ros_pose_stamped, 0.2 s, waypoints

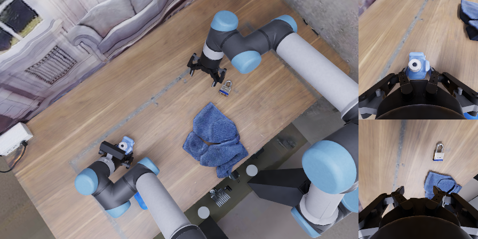R 657 -132 174, -13 31 -94, -93 -37 0, 85. L 659 290 41, 19 -46 -87, -92 -40 0, 56. Camera 433 177 1176, 15 -13 -98, -64 -77 0
right_pose: {position: {x: 0.6574, y: -0.1316, z: 0.1744}, orientation: {x: -0.816, y: 0.552, z: 0.142, w: 0.095}}
right_gripper: {position: 0.0849}
left_pose: {position: {x: 0.6590, y: 0.2898, z: 0.0414}, orientation: {x: 0.808, y: -0.529, z: 0.214, w: 0.143}}
left_gripper: {position: 0.0557}

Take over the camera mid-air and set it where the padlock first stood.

right_gripper: {position: 0.0850}
left_pose: {position: {x: 0.6591, y: 0.2928, z: 0.0287}, orientation: {x: 0.808, y: -0.529, z: 0.216, w: 0.143}}
left_gripper: {position: 0.0158}
